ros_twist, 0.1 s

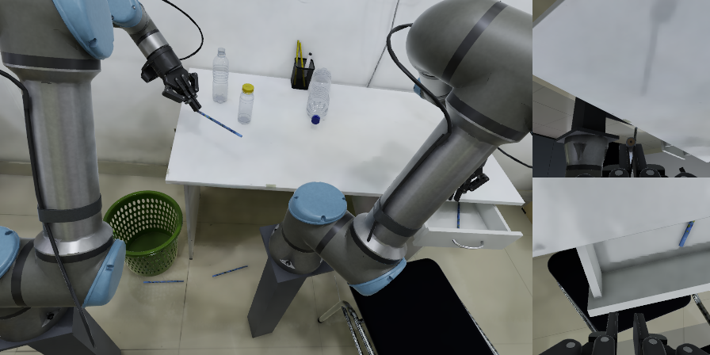R 29 -817 795, -35 5 -94, -47 -88 12, 16. L 436 -107 870, -58 -49 -65, 64 -77 0, 6. Camera -332 0 1478, 58 -29 -76, -28 -95 15

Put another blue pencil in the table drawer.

right_twist: {linear: {x: 0.358, y: 0.156, z: 0.023}, angular: {x: 0.21, y: -0.26, z: 0.50}}
right_gripper: {position: 0.016}
left_twist: {linear: {x: 0.000, y: 0.000, z: 0.000}, angular: {x: 0.00, y: 0.00, z: 0.00}}
left_gripper: {position: 0.000}
